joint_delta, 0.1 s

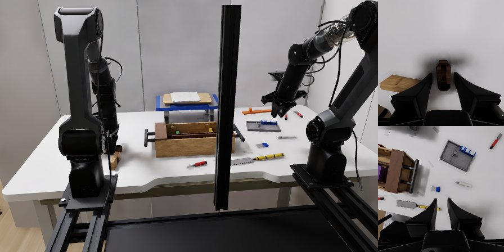R joints 8 67 -33 1 40 -8, 229 -270 132, 32 8 -94, 26 -97 0, 22. L joints -3 105 -43 0 32 -97, 266 296 16, 0 0 -100, 100 7 0, 47. Camera -617 126 475, 91 -10 -40, -11 -99 0

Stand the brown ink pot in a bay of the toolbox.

R500500500500500500499 L498499501500500493458
